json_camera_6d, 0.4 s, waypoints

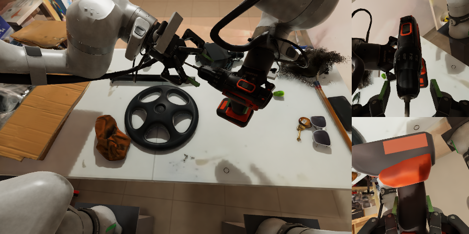R 186 -31 520, -35 91 22, 74 41 -53, 47. L 76 -121 473, 85 48 22, -49 87 1, 70. Camera 699, -4 -48 -88
{"right": {"position": [0.186, -0.031, 0.520], "rotation": [0.576, 0.022, 0.817, 0.738, 0.415, -0.532], "gripper": 0.047}, "left": {"position": [0.076, -0.121, 0.473], "rotation": [0.192, 0.116, -0.975, -0.492, 0.870, 0.007], "gripper": 0.070}}

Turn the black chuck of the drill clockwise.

{"right": {"position": [0.186, -0.031, 0.520], "rotation": [0.576, 0.020, 0.817, 0.739, 0.415, -0.531], "gripper": 0.006}, "left": {"position": [0.077, -0.123, 0.474], "rotation": [0.405, -0.191, -0.894, -0.564, 0.717, -0.409], "gripper": 0.069}}
